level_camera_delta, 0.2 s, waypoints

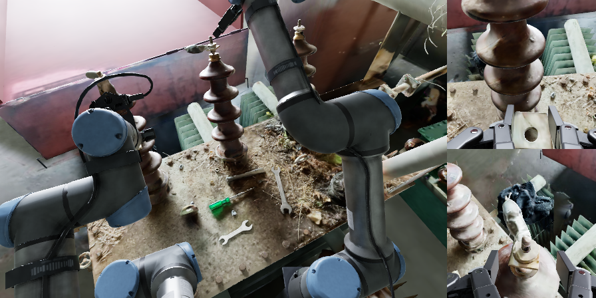R -25 374 809, -64 77 0, 26 22 94, 60. L -267 500 434, -22 77 60, 94 0 34, 36. Camera 903, -2 78 63, 100 2 0

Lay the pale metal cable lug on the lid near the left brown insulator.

R488510500500499500490 L500500500500500500464
